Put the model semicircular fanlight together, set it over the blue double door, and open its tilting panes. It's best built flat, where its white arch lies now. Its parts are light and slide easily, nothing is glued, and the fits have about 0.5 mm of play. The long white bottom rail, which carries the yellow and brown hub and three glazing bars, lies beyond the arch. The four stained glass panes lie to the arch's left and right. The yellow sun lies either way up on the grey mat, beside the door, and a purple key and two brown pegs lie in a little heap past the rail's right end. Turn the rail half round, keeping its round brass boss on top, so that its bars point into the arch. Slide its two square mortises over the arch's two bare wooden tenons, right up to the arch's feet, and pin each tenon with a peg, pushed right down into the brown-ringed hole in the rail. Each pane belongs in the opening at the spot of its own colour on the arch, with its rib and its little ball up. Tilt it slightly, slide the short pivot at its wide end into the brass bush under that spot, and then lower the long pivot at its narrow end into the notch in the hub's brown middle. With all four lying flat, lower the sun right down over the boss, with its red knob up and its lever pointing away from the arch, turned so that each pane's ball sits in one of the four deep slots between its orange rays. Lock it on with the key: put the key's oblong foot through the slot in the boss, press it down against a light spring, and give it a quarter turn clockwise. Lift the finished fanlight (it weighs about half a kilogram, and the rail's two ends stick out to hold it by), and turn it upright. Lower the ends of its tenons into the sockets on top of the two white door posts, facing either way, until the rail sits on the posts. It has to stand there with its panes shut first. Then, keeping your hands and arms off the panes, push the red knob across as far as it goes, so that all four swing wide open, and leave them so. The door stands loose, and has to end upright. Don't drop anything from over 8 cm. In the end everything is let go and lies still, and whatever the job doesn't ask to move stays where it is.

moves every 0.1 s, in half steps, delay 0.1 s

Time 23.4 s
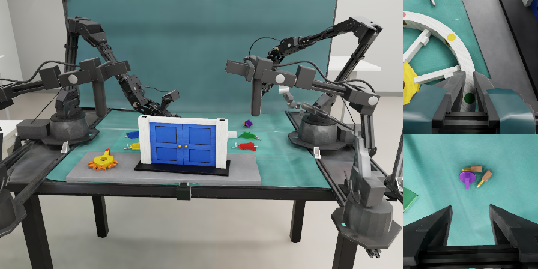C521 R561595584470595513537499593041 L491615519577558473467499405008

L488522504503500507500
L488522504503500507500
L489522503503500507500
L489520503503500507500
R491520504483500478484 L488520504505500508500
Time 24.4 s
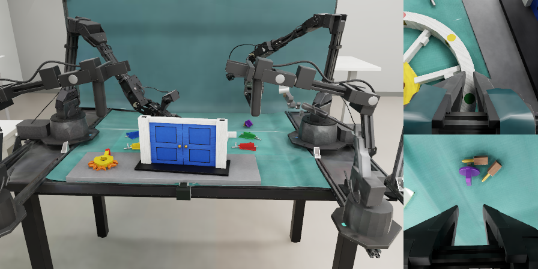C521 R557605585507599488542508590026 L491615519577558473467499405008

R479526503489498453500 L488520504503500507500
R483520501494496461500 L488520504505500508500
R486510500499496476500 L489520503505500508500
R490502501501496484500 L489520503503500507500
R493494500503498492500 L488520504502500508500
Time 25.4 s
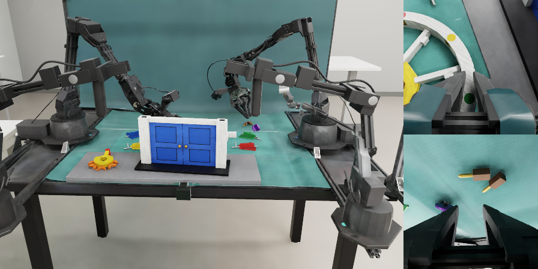C521 R553613586539590479544502590026 L491615519577558473468499405008

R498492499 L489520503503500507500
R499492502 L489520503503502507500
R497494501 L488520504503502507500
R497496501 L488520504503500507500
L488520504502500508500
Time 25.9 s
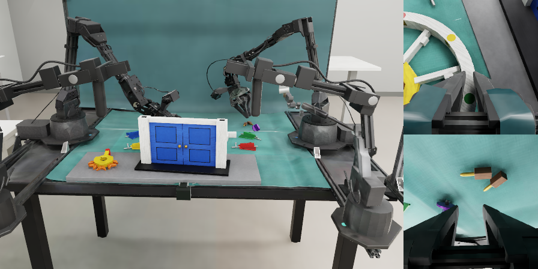C521 R552612586539590480544501590026 L491615519577558473467499406008

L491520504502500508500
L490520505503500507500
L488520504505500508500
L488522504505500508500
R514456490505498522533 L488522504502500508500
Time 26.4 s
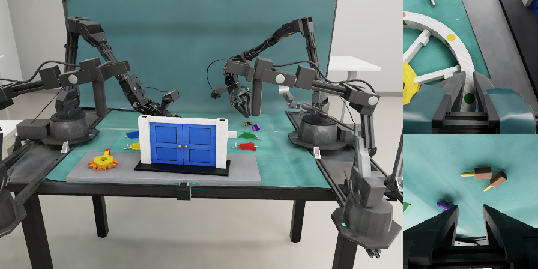C521 R552612586539590480544501590026 L491615519577558473467499406008

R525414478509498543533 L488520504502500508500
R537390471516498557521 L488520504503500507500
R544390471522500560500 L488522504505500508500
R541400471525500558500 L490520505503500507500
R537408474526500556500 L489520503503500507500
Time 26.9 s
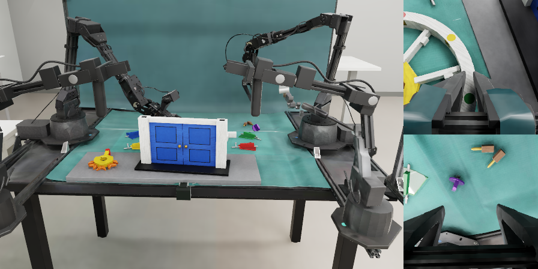C521 R557590581503600494539504592059 L491615519577558473467499406008

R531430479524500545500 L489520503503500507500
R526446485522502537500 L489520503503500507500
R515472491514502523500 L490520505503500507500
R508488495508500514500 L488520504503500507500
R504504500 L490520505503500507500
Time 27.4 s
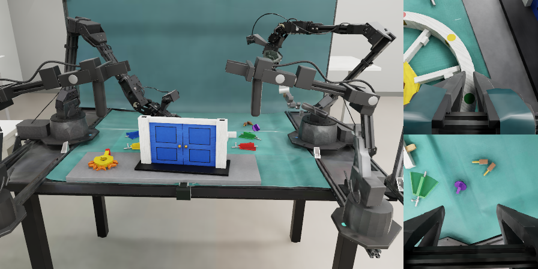C521 R563572576470594514537498593059 L491615519577558473468499405008

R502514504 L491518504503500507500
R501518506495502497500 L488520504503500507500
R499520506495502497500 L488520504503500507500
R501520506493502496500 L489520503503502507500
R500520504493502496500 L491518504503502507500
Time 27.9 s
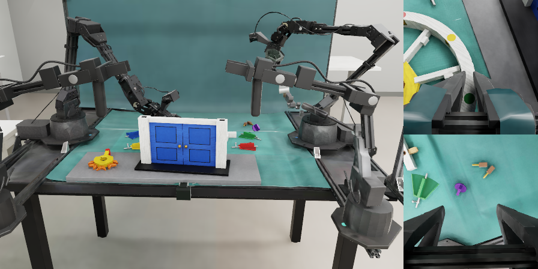C521 R563572576468594514537498593059 L491615519577558473467499405008

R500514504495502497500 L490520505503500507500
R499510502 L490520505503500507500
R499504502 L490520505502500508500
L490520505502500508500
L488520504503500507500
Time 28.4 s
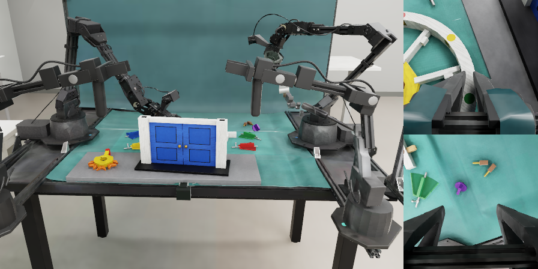C521 R563574577470595512538500593059 L491615519577558472467499406008

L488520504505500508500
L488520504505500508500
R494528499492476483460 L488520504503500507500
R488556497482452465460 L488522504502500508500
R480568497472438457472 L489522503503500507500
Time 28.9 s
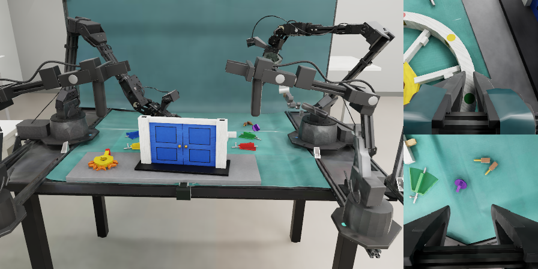C521 R563577577475597507529501596036 L491615519577558473467499406008

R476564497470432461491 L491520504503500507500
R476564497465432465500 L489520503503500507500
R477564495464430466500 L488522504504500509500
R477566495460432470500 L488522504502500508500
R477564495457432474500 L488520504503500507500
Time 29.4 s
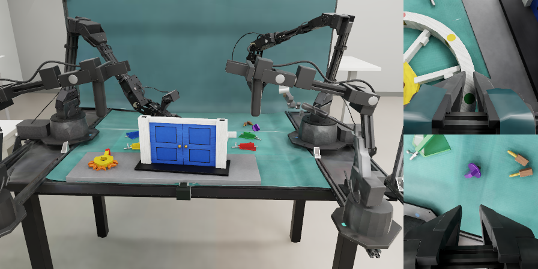C521 R559595577510597476481525595018 L491615519577558473467499406008

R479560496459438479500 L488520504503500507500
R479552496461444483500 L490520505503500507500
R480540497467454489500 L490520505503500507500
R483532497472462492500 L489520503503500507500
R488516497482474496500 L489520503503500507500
